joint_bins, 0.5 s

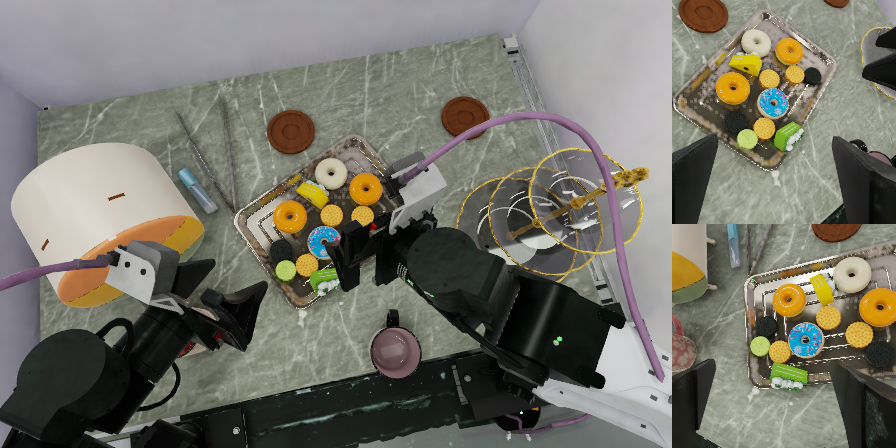R joints 50 68 65 -28 18 30, 259 -51 273, 77 44 -47, 33 -90 -30, 87. L joints -34 48 54 -28 7 -15, 232 122 288, 71 -60 -36, -53 -80 29, 87. Camera 148 3 761, 25 -5 -97, -20 -98 0

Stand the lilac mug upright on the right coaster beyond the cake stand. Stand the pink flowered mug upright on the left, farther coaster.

164 130 127 95 167 166 100 129 109 111 117 114 135 101
